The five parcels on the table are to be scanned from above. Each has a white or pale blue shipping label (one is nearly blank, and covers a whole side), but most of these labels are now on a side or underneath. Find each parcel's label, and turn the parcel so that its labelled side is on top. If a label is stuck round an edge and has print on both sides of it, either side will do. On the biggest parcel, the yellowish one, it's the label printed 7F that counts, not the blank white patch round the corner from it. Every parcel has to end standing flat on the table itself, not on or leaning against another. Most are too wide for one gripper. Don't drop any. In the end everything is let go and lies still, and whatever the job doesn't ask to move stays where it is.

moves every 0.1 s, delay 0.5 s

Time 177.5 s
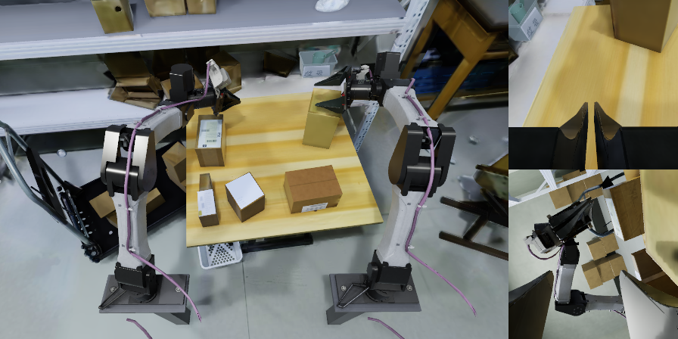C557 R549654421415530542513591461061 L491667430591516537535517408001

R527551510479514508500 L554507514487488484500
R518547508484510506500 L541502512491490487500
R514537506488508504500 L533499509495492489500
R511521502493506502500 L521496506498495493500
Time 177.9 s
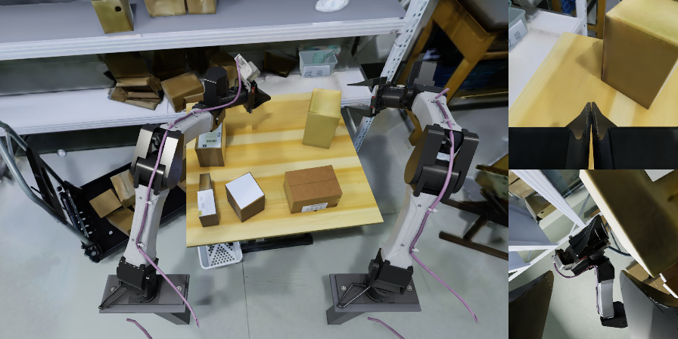C557 R569658424424535554496582443061 L512669435590508542542498409000

R510511499496504502500 L513494505500496495500
R509506497497503502500 L508493504501497497500
R508505496498503501500 L507494503501498498500
R508505496498502501500 L507495502
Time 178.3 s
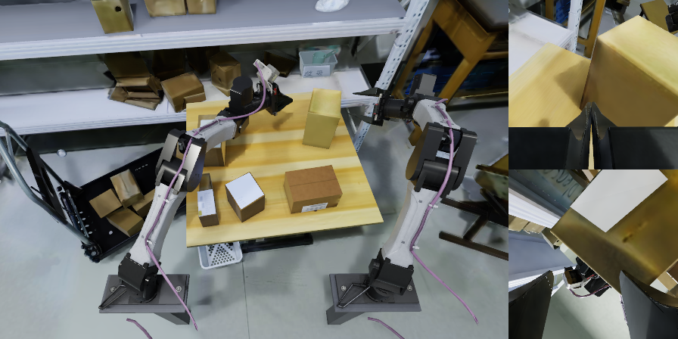C557 R576672428428541556484569430061 L528673437588501548547481414000

R508505496498502501500 L507495502
R508504496498502501500 L507496502
R508504496498502501500 L507496502
R508504496498502501500 L507496502
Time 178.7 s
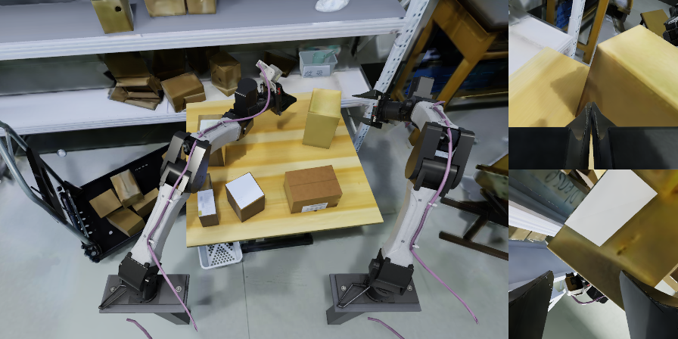C557 R577674429429542557482567428061 L531673438586499550549478416000

R508504496498502501500 L507497502
R508504496498502501500 L506498500
R507504496 L506500500
R504503497 L506501500
R501501498 L506500500
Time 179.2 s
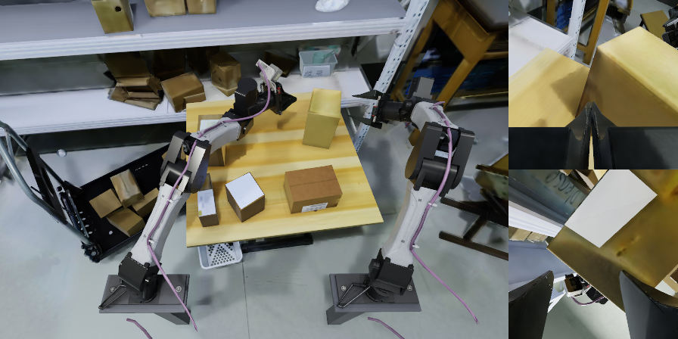C557 R577675429429542557482567428061 L531672439586498551549478416000

L506500500
R499498499 L506500500
R500498499 L506500500
R500498500 L506500500
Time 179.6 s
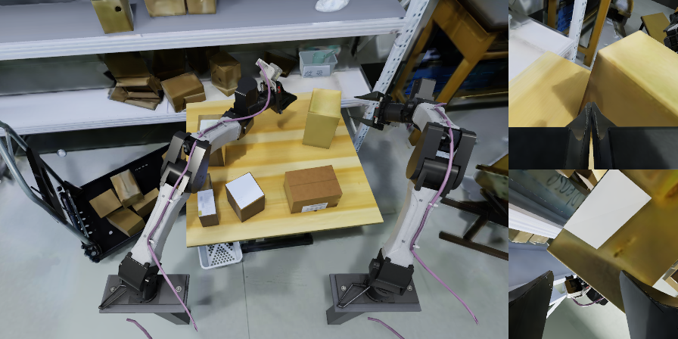C557 R579676428430543558480566428061 L531672439586498551549478416000

R500497500 L506501499
R500497500 L504501499
R500497500 L502501499
R500497500
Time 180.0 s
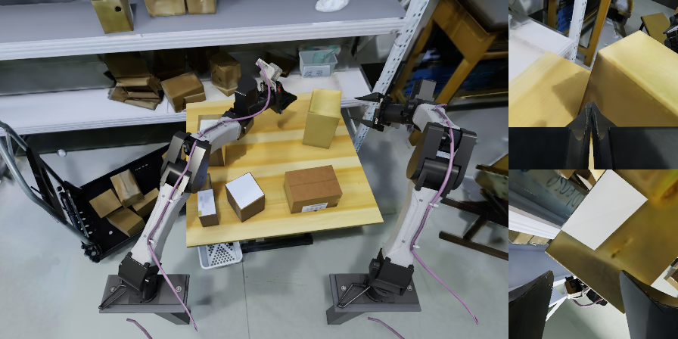C557 R579676428430543557480566427061 L531672439586498551549478416000

R500497500
R500497500
R500497500
R495506500 L501519498498499501500
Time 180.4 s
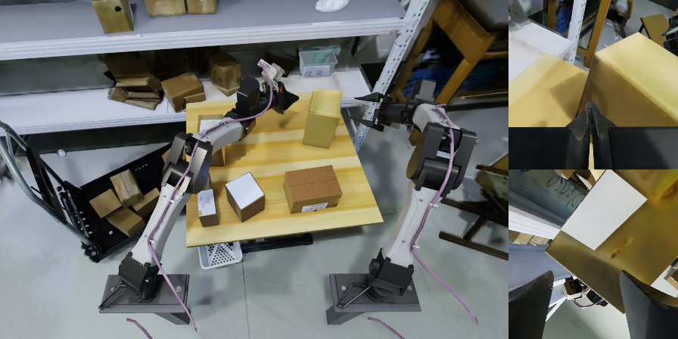C557 R579676428430543557480566427061 L533672439586497551549478416000

R491514501500499501500 L501537496496498501500
R484526502 L506550494496497502500
R478534503 L510562492495498503500
R472535504497498501500 L517546492497498502500
R467532505495498502500 L521524493500499500500
R471520505497498501500 L519507494501499500500
R476510504 L516495497
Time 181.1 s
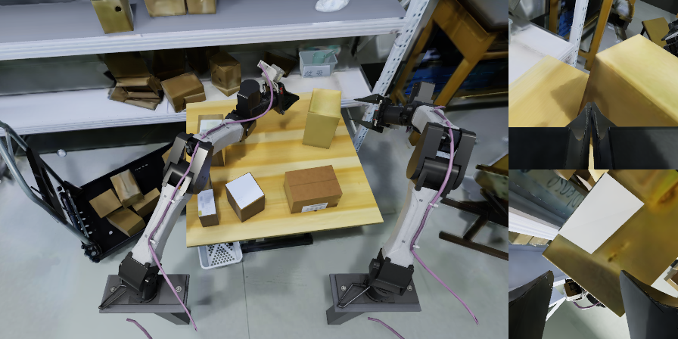C557 R579678428431542559480567428061 L533674439585496552550479416000

R476505501500497501500 L518491489502504498500
R474503498500495502500 L522495480500508499500
R469502495500492503500 L529500468499513500500
R464500493500490503500 L537499457499516499500
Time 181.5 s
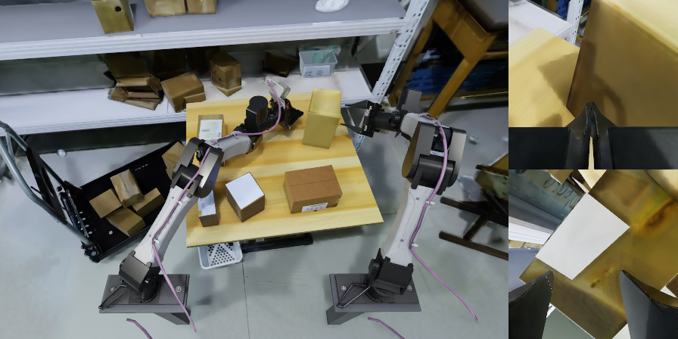C557 R572686430430541558480567428061 L539688436585500553551476418000

R465499493500491503500 L538497456499517499500
R465499493501490503500 L539497454499518499500
R465482495504490503500 L539480454501518497500
R466464498507490502500 L538463454503518496500
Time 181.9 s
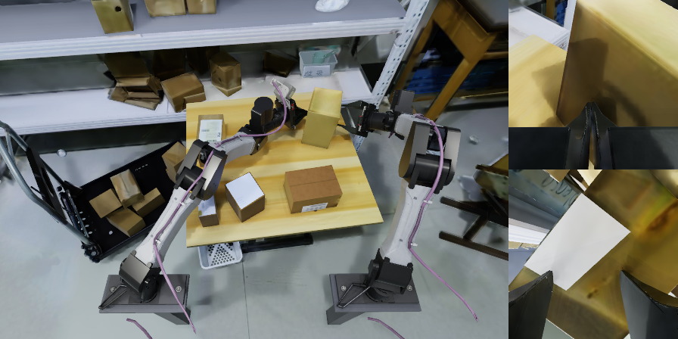C557 R569687430429541557480567428061 L542687435584498554552477418000

R466457497507490502500 L538456454503518496500
R466450497508490502500 L538450453503518496500
R466447497509490501500 L538446453503518496500
R467444497510490501500 L537441452503518496500
R468449499511491501500 L537441452505518495500
R470456499511491501500 L538441453506518494500
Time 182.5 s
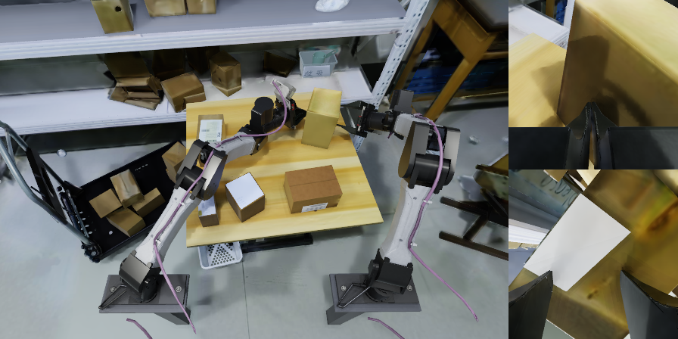C557 R568686430429542556480565427061 L542687435584499554552477418000

R472465499510492501500 L538442453506518493500
R472469499509492501500 L538443453506518493500
R473470499508493500500 L538442453506518493500
R473470499508493500500 L538443453506518493500
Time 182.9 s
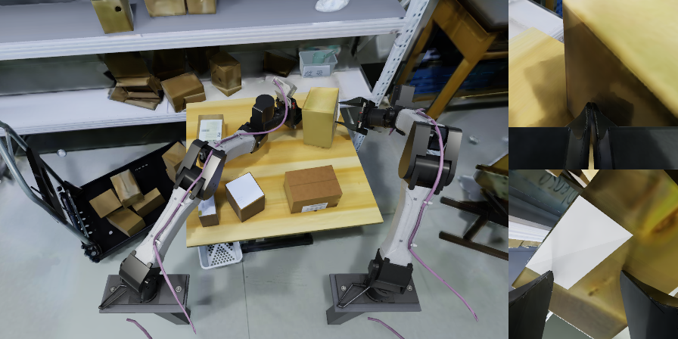C557 R567681429428542555480564426061 L542687435584502554552475419000

R473470499508493500500 L538443453506518493500
R473470500508493500500 L538443453507518493500
R474470501508493499500 L539447455507518493500
R475469502508493498500 L540452456507518493500
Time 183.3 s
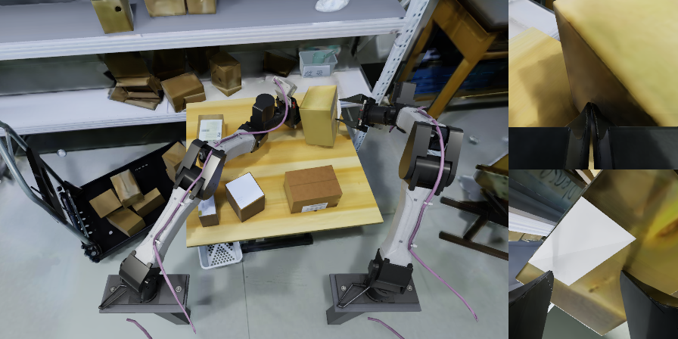C557 R567679429427540555481565427061 L542686435584503554553475419000

R475469501508493499500 L540452456507518493500
R474473500508493499500 L540456455507518494500
R472480495509492501500 L536441453510520495500
R471484491511490502500 L532423452513520495500
R468483488514489503500 L527430450511522497500
R466482485515489503500 L523436449509523498500
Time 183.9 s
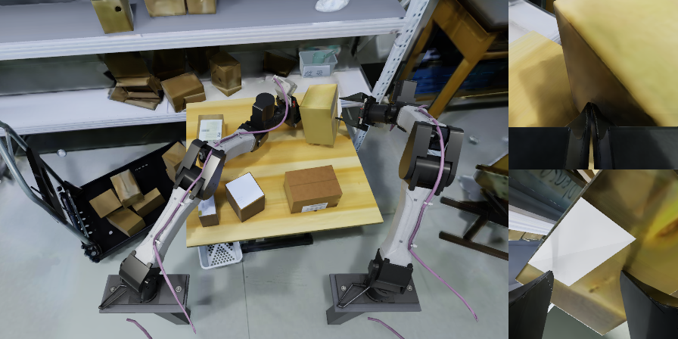C557 R567677430427540555481565427061 L542684436584501554553476419000

R464480484517489503500 L520437447509525498500
R463479484517489502500 L518444445507526499500
R461482483517488502500 L516449445507527500500
R460483483517488501500 L515452445506527500500
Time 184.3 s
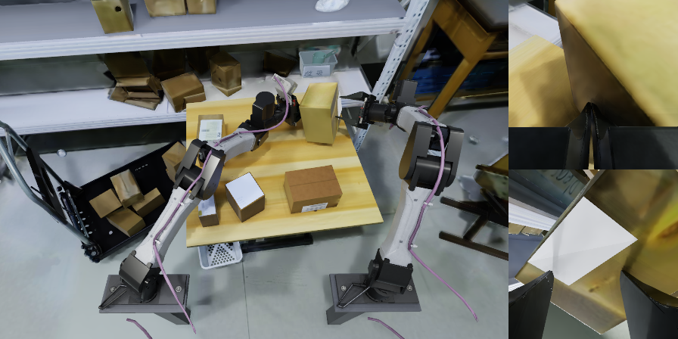C557 R566677430426537556482569430061 L542683436584501554553478418000

R459483482517488501500 L513453445506527500500
R459482482518487500500 L512455445506527501500
R458488482517487500500 L510456445506527501500
R457495482517486499500 L509457445507527501500
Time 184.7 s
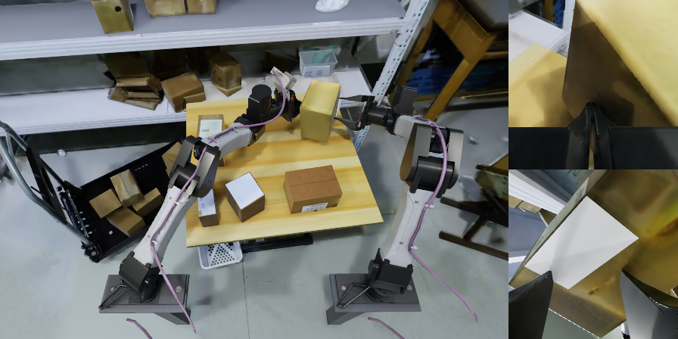C557 R563674427422523558484582446061 L539677434587503549549482414000

R456499481519486498500 L507461445507527501500
R455502480521485497500 L505464445507528502500
R454507480523485495500 L503468444506529502500
R455511480524485493500 L501473443506530503500
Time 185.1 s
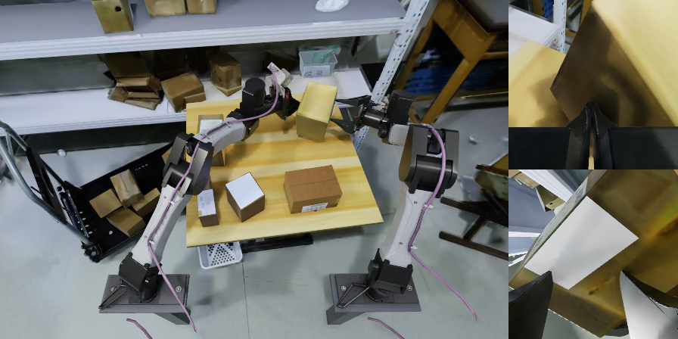C557 R560673424419514558487591460061 L536675432591506542542484411000

R455513481527486490500 L500473445507530503500
R456513483530487488500 L499470446509530502500
R458508485532488486500 L500467450510529500500
R460504486534489485500 L500465452511529499500
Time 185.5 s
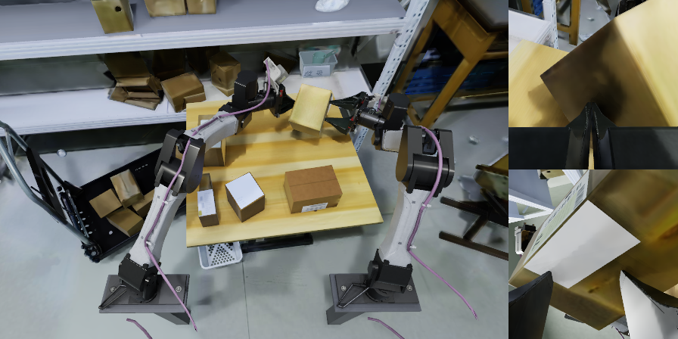C557 R554669420415502552493599485061 L531671429594510533534489407000

R463502489534491485500 L503479456508527499500
R464498490533492485500 L506491460506526498500
R467494492532493486500 L508492464505524497500
R469489495533493486500 L510492466505524496500
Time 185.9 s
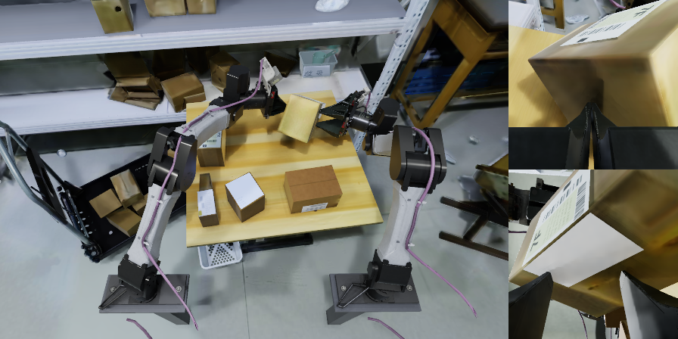C557 R544672413408497539503599515061 L523673425596520520521492403000

R471486498532494486500 L512494467504523496500
R473483502533494486500 L513495468504522495500
R475483505534495486500 L514496469503521494500
R477483507534496486500 L515496470502520494500
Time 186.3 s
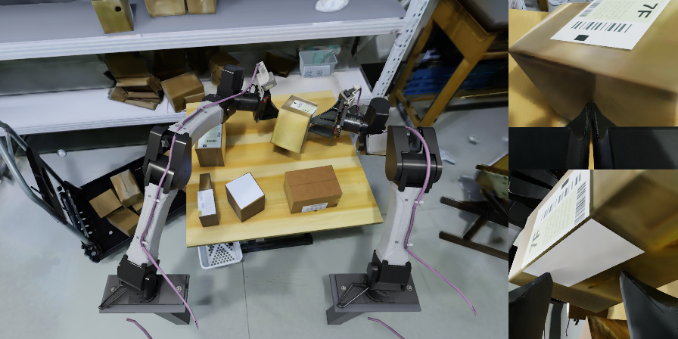C557 R539676410405501532512593534061 L519676422596526510513493401000

R479494507527496488500 L517502470500519494500
R481505509522496489500 L519507471499518494500
R482513506516497492500 L519517469496516495500
R483520503511498495500 L518525468494514495500
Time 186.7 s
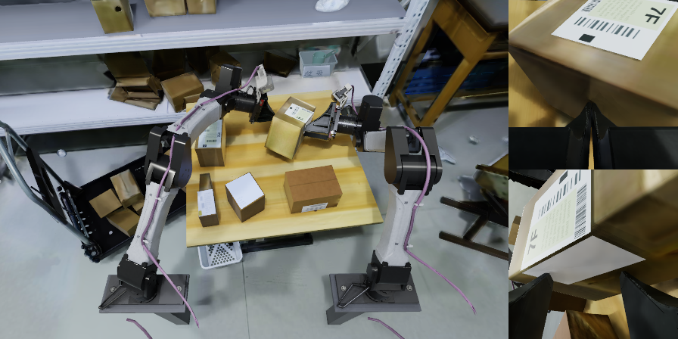C557 R535680407404509525520585549061 L516679420595531502504495400000

R484522501507498497500 L512526474494510495500
R486524498503497499500 L507529480494508497500
R486517497502497499500 L507520479493508497500
R485511497502497499500 L509511479494508496500
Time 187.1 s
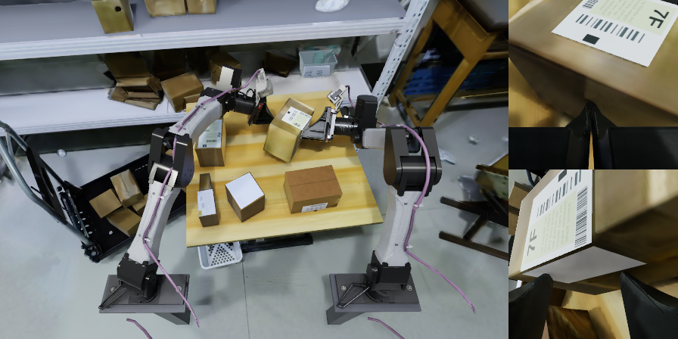C557 R534685406404514524526577559061 L515684420594533497498497400000

R485508496502497499500 L510506479495508496500
R485508496502497499500 L510507478495508496500
R485507496501497499500 L509506479495508496500
R485507496501497499500 L509506478495508496500
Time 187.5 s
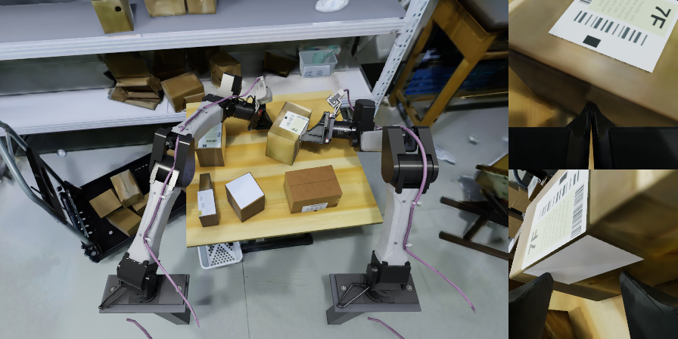C557 R534690408404515526528574562061 L514690420594534497498497400000

R485507496501497499500 L509506478495508497500
R485507496501497499500 L509506478495508497500
R485507496501497499500 L510506479495507497500
R485507496501497499500 L510506479494507497500
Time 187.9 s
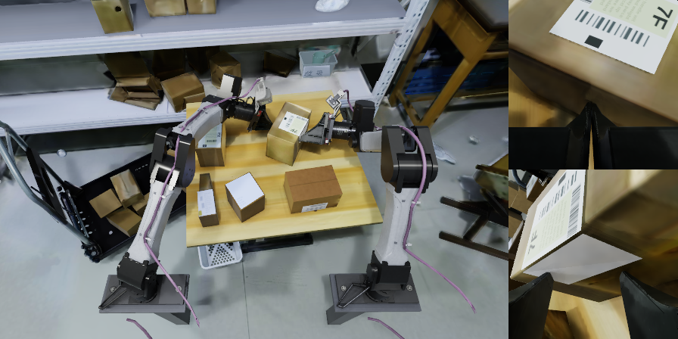C557 R534690408405515526528573562061 L515691420594533497498497400000

R485507496501497499500 L509506478494507497500
R486507496501497499500 L510506479495508497500
R491497496501497500500 L502493489497505497500
R495488496501497500500 L495480499500502497500
R501490494501497501500 L491483504501501497500
R506490493503497501500 L487488509503500497500
R512487492506497501500 L482492509502500497500
R516486489506497501500 L477492511
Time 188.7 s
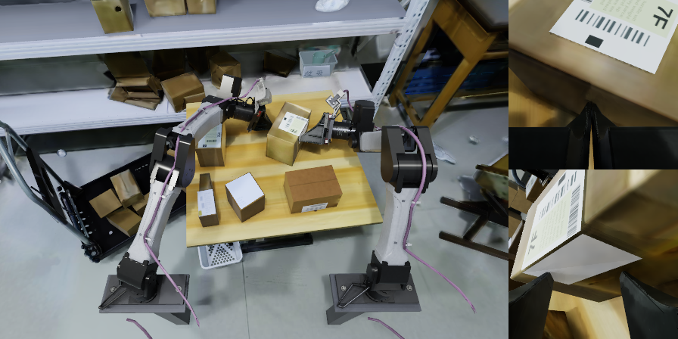C557 R534690408404515526528573562061 L514691420594533497498497400000

R520484489505499500500 L472488505503498502500
R520481491504500499500 L470485498505496505500
R521477492505501498500 L467484487508494510500
R522475492506501498500 L464474481511493513500
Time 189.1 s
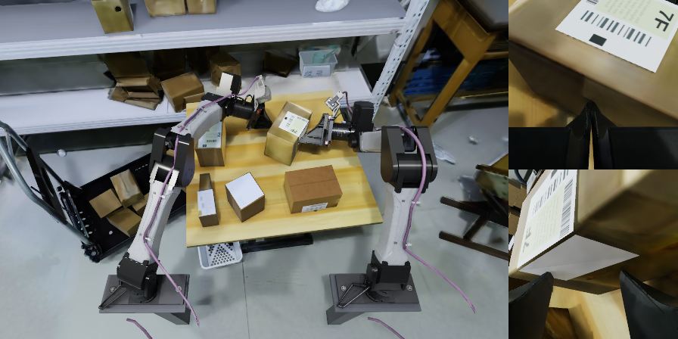C557 R534691406404516524527575560061 L514689420594533497498497400000

R528472493506503497500 L466464473515492516514
R533470494506504496500 L470464466517492518506
R538472492505505495485 L478469456517490521508
R541474491504506493485 L489474448517489522500
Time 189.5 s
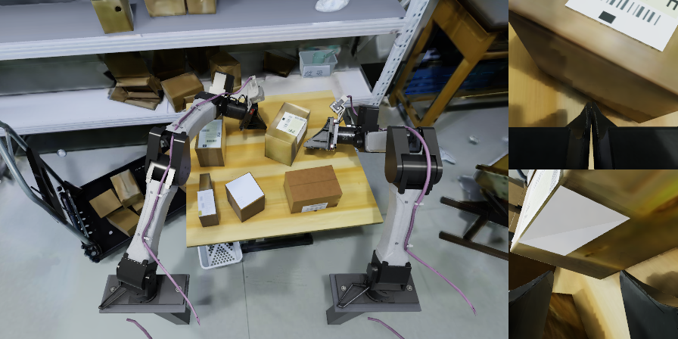C557 R539693402404518523528579554061 L506693419592540500503494400000

R542475488503506492471 L503477439519488522519
R542475487502506491479 L510478438520486521514
R538479487501504491472 L513481440521485519520
R535484486499503492483 L512484444521484516512
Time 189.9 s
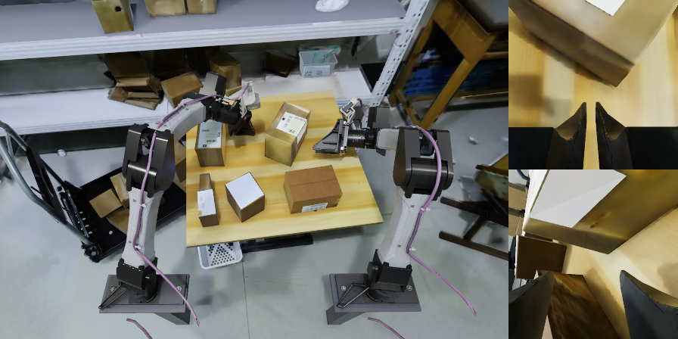C557 R547691396406523525532585542055 L496685408582556514512506401005

R527493482497500492481 L510488449522484514513
R522502479494498493491 L508490452522484513507
R517506475492495494500 L502498457524485513505
R515509473490494495500 L497504460525486512500
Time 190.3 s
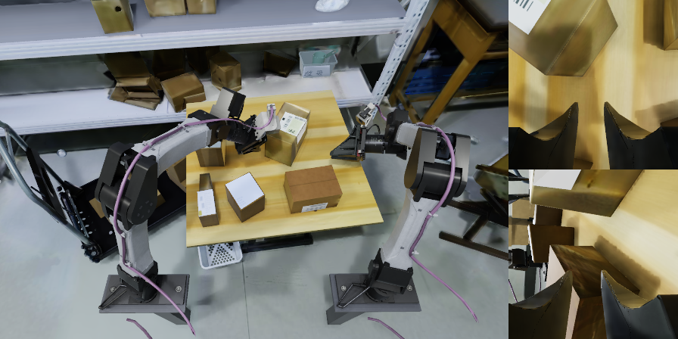C557 R559688388409532526538590523020 L505678386567568531513529405028

R514510473490494496500 L488516471523487513500
R514509475491494496500 L484522479521489513500
R512505481493496498500 L483524489517491511500
R510503485494497500500 L485530491512494510500
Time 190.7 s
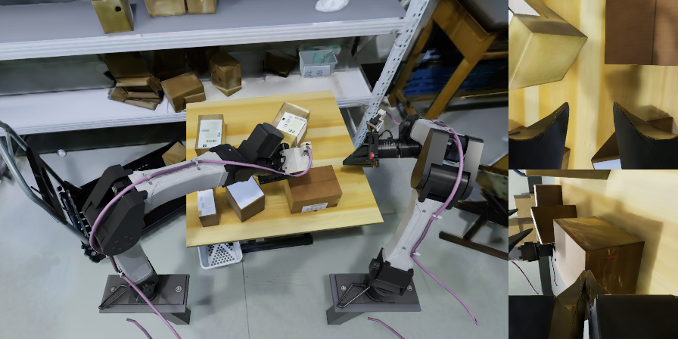C557 R564686379410538520540591509000 L515677367556569547513548414041

R508502493497499500500 L485524496507496508500
R507502499 L486514499505497506500
R505501502 L489505501503498503500
R505500503 L491505500502499502500
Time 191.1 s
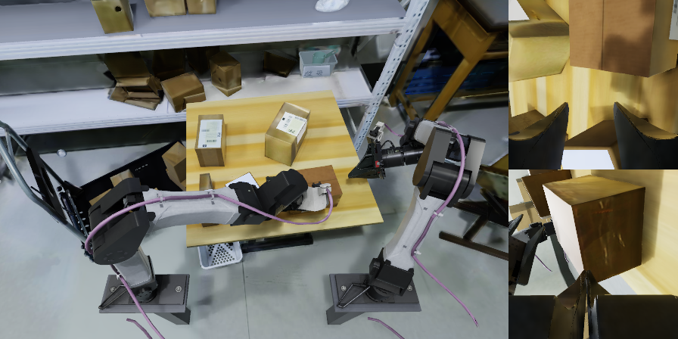C557 R567688367410542506542591494000 L518682354545560566512569429042

R505500503 L491506499
R505500503 L491506499
R505500503 L491507499
R505500503 L491506499
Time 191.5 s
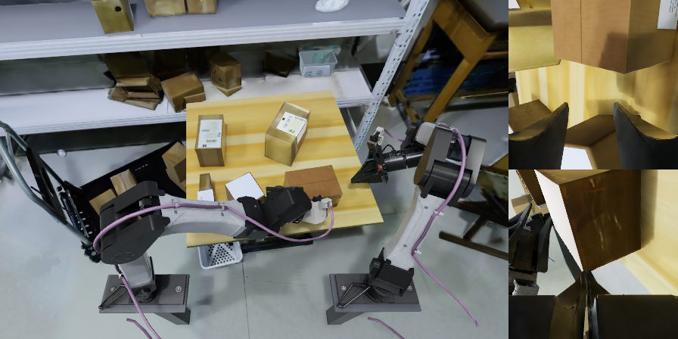C557 R568689365409542502542590491000 L517686353539559571510574433042

R504499503 L491506499
R502499503 L492506499
R501498502 L491506499
R501498502 L492506499
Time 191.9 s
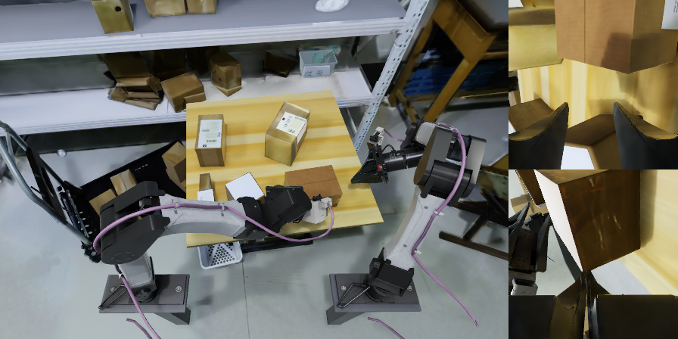C557 R568689365409542502542590491000 L517686353539558571511574433042

R500498502 L492506499
R500498502 L492506498
R500498502 L492506499
R500498502 L491506499
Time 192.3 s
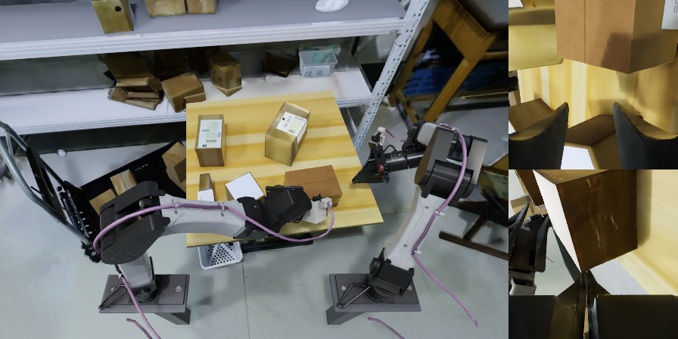C557 R569689365410542503542590491000 L517686353539558571511574433042

R501498502 L492506499
R500499502 L492506498
L492506499
L492506499
L492506499
L492506499
L492506499
L493505499
L495501499
L498498500
L499497500
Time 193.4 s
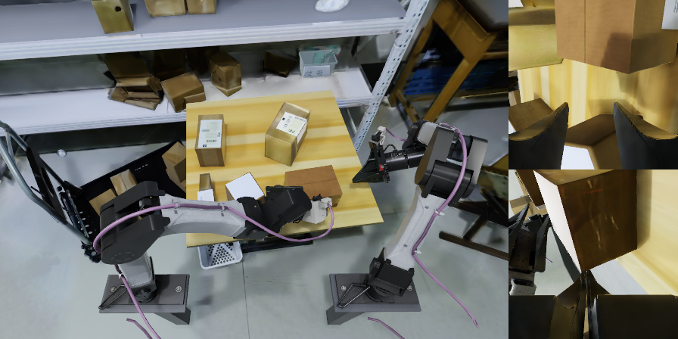C557 R569689366410543504542590492000 L516686353539559571511574433042

L499497500
R495507497497500502500 L509497502501499496500
R489515494494501503500 L518497504502499494500
R482524492494501503500 L524507505501499494500
